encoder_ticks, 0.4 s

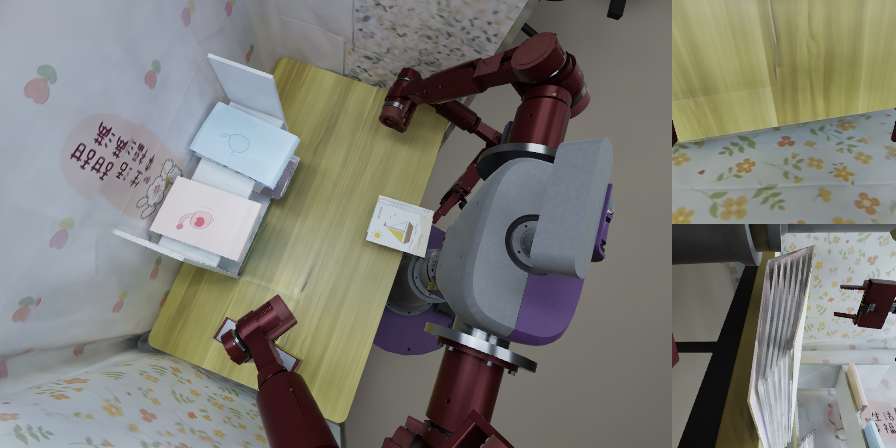R joints -52 87 -90 -107 -86 106 22, 49 -174 15, 32 95 1, 0 -1 100, 92. L joints 118 -100 68 112 10 45 65, 344 333 210, -5 13 -99, -99 12 7, 92. Camera 243 190 1043, 8 -21 -97, -93 -36 0
1453,3036,1028,833,1065,3255,2296,92,3391,910,2820,3321,2167,2557,2789,92

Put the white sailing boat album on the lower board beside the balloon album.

1471,3060,1094,816,1127,3226,2293,92,3390,911,2820,3321,2167,2557,2789,92
